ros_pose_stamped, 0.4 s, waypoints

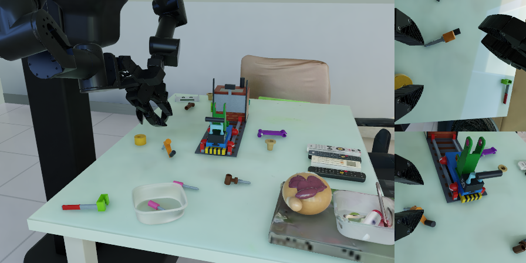R 222 -40 143, 41 45 -79, -13 -83 -54, 41. L 131 53 89, 13 -69 -71, -96 -26 7, 65. Camera 648 -1114 556, -26 89 -37, 96 28 0
right_pose: {position: {x: 0.2223, y: -0.0399, z: 0.1431}, orientation: {x: -0.939, y: 0.120, z: -0.186, w: 0.264}}
right_gripper: {position: 0.0407}
left_pose: {position: {x: 0.1315, y: 0.0534, z: 0.0891}, orientation: {x: 0.743, y: -0.552, z: 0.279, w: 0.256}}
left_gripper: {position: 0.0651}

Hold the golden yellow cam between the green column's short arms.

right_pose: {position: {x: 0.2003, y: -0.0425, z: 0.0945}, orientation: {x: -0.936, y: 0.138, z: -0.207, w: 0.248}}
right_gripper: {position: 0.0411}
left_pose: {position: {x: 0.0984, y: 0.0817, z: 0.0646}, orientation: {x: 0.665, y: -0.589, z: 0.329, w: 0.319}}
left_gripper: {position: 0.0658}
